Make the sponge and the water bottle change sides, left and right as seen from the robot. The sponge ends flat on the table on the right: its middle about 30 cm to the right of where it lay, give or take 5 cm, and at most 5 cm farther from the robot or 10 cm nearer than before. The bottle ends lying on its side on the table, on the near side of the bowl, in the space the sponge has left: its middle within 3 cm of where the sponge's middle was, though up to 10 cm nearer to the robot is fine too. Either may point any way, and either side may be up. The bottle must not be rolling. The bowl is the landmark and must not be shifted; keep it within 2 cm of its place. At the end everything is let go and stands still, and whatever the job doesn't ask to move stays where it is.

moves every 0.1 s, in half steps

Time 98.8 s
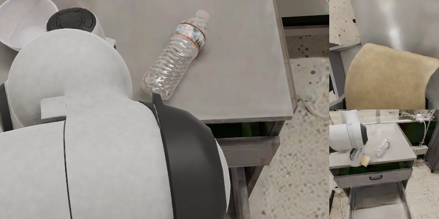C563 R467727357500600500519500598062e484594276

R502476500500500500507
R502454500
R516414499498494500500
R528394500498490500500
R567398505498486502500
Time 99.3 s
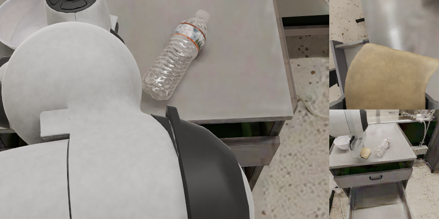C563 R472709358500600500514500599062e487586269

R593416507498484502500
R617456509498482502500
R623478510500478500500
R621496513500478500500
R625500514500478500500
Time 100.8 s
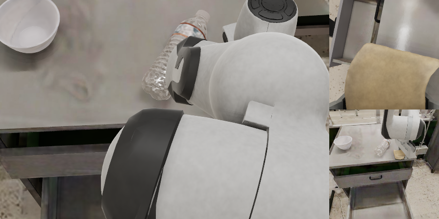C563 R536727364499600500476500597062e515600277

R502514502
R502506504
hold
hold
hold
hold
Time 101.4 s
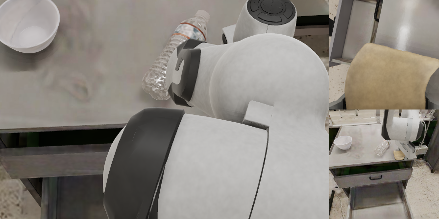C563 R537728364499600500476500597062e515601278

hold
hold
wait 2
R500500500500500500517
R500500500500500500517
R500500500500500500511
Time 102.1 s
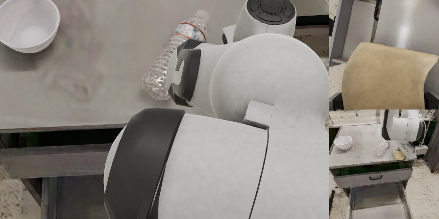C563 R537728364499600499476500597079e515601278

hold
hold
hold
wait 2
R500476500
R500452500
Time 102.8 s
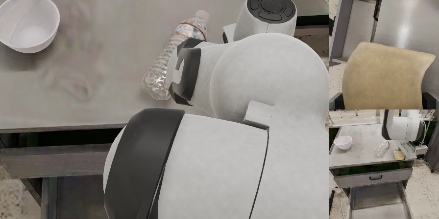C563 R537726365500600500476500597076e515600277

R496410500500492500500
R492386501500484500500
R468392523500464500500
R445412542498446500500
R421458566498436500500
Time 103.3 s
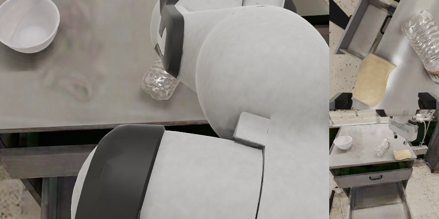C563 R529701371500600500447500585076e511590270

R418482575498432500500
R416496579500438500500
R416496579500442500500
R436494559500462500500
R457498541498480500500
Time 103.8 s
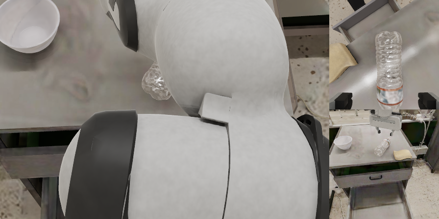C563 R509699388501600500414501551076e508599279

R487500517498490500500
R494500506
hold
hold
hold
R496524496
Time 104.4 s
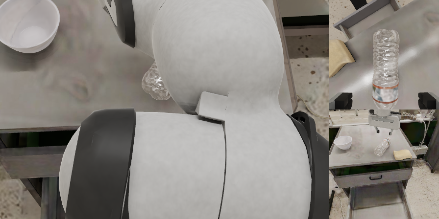C563 R508699390501600499412501548076e508602280

R494546494502500502500
R494584494
R498600496
R498586500
R498562504
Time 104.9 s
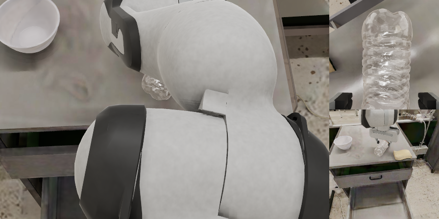C563 R506719388500600500412500548076e509609285

R500532504
R500524502
R500514502
R500504504
R500498504
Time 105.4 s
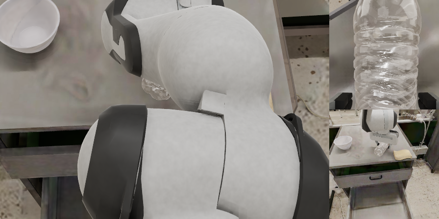C563 R506723389500600500412500548076e509612286

hold
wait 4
R500500500500502500495
R500500500500502500495
R500500500500500500493
R500500500500500502493
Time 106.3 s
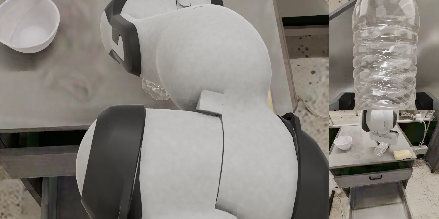C563 R506723389500600500413500549066e508612286

R500500500500500502493
R500500500500500502493
R500500500500500500495
R500500500500500500495
R498480500500500500506
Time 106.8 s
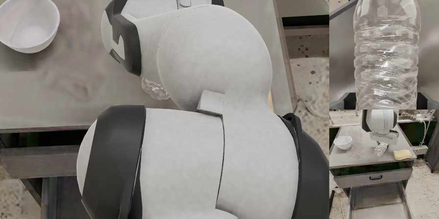C563 R506723389500600500413500549060e508611286

R498460498
R472440478500516500500
R447438460498534500500
R421460444500550500500
R417480444500560498500
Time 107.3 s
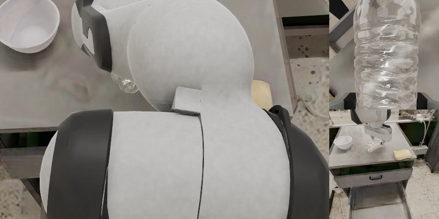C563 R494711382499600500430499571060e503600280

R423498442500562498500
R425498444500562498500
R421500444502564498500
R417506440500564498500
R421524444500546498500
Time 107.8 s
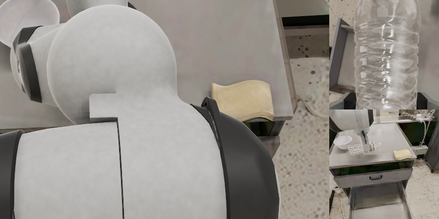C563 R473713367500600499479501598060e491592275

R430536449502528498500
R466544471502514500500
R489546489
R506536504
R504524504
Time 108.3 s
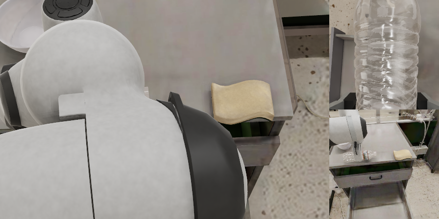C563 R466723362499600500489500599060e487595277

R500508500
hold
hold
hold
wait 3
R500500500500500500519
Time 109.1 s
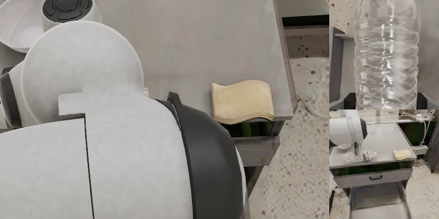C563 R466723362500600500488500599062e487595277

R500500500500500500519
R500500500500500500513
hold
hold
hold
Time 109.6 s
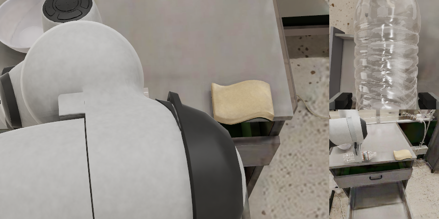C563 R466723362500600500488500599076e487594277

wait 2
R500480500
R500460500
R500420496
R500398494
R504394478
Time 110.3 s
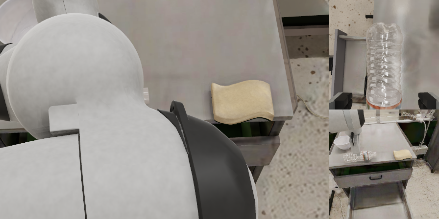C563 R466707362501600500489500599076e487587270

R507404461
R507436455
R505458463
R503486482
R502498494
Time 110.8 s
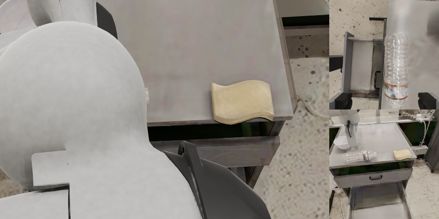C563 R468694355501600500489500599076e489578259

hold
hold
hold
hold
hold
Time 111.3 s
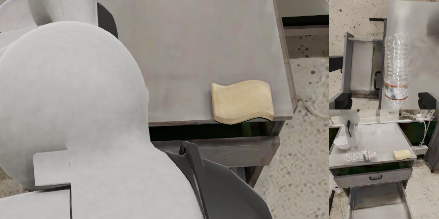C563 R467694355500600500488500599076e489578259

hold
hold
hold
hold
hold
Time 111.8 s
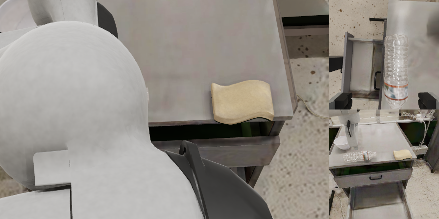C563 R467694355500600500488500599076e489578259

hold
hold
hold
hold
hold
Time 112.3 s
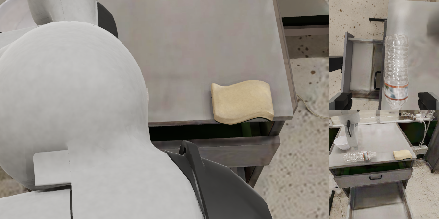C563 R467694355500600500488500599076e489578259

done
